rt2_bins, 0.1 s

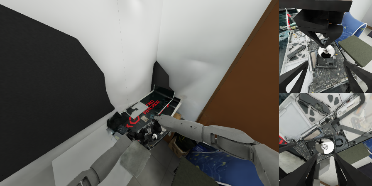R 598 -99 81, 0 0 -100, 8 -100 0, 42. L 572 -31 70, 27 -84 -47, -95 -31 0, 89. Base. Camera 154 60 870, 83 0 -55, 0 -100 0

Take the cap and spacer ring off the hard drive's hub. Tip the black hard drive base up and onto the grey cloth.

0 128 129 128 128 128 128 136 128 126 128 128 128 128 2 128 128 128
